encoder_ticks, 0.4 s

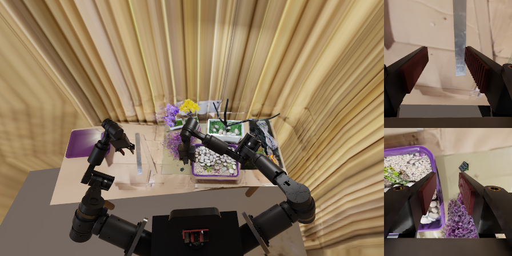R joints -22 94 60 -66 41 111 -105, 388 25 131, 0 0 -100, 19 98 0, 33. L joints 41 70 -84 -90 -43 125 -48, 479 413 140, 1 -2 -100, 7 -100 2, 54. Camera -118 3 1385, 52 -1 -85, -5 -100 -2
1795,3120,2732,1299,2520,3314,859,33,2518,2848,1091,1024,1553,3475,1506,54

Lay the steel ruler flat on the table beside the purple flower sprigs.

1676,2928,2790,1019,2629,3428,909,34,2439,2881,1153,1231,1604,3360,1533,56
